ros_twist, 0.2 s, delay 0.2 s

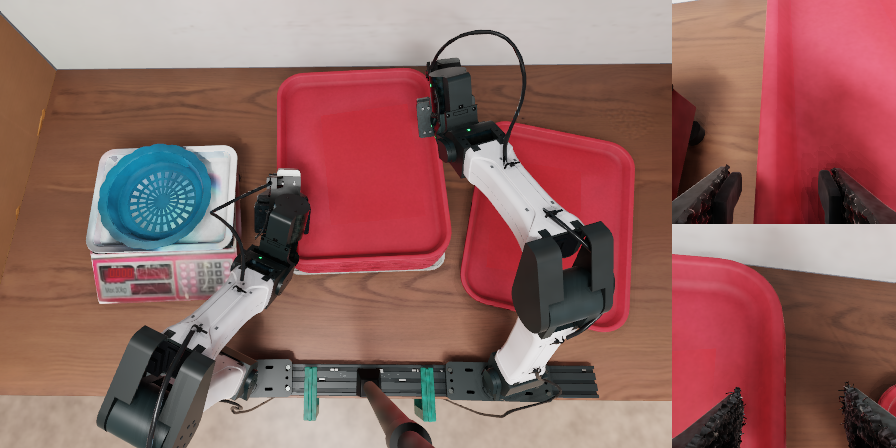R 526 -145 181, 75 -8 -66, 5 -98 18, 43. L 356 174 125, 83 12 -54, 3 -98 -17, 37. Camera 32 45 916, 31 2 -95, 1 -100 -2

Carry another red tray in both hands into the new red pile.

right_twist: {linear: {x: 0.049, y: 0.009, z: -0.030}, angular: {x: 0.02, y: -0.02, z: 0.01}}
right_gripper: {position: 0.043}
left_twist: {linear: {x: -0.039, y: 0.006, z: 0.008}, angular: {x: 0.03, y: -0.04, z: 0.03}}
left_gripper: {position: 0.038}
